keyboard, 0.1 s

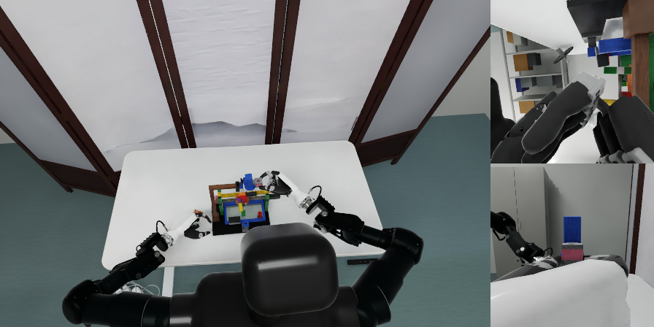R 44 891 534, -98 -17 -8, -8 0 100, 23, tips -18 140 185, -14 179 189, -25 143 149, -46 148 144, -68 151 138. L -149 1081 447, 95 30 -4, 7 -9 99, 34, tips 44 115 189, 44 187 194, 49 130 149, 69 134 140, 89 138 129. Camera 1182, -1 82 57, 100 1 0

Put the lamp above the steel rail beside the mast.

R> a5 f4 x23 L> a3 f4 w2 i1 e2 j3 z6
